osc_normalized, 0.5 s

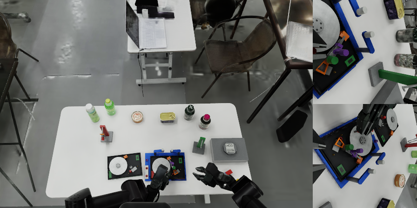R 390 -257 123, 40 66 -63, 85 -52 0, 24. L 396 -94 87, 65 -40 -64, -50 -87 4, 10. Camera 70 -49 1437, 49 2 -87, 3 -100 0

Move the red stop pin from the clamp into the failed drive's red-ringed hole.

[-0.013, -0.059, 0.026, 0.000, 0.000, 0.000, 0.55, 0.008, -0.144, -0.042, -0.022, 0.008, 0.047, 1.00]
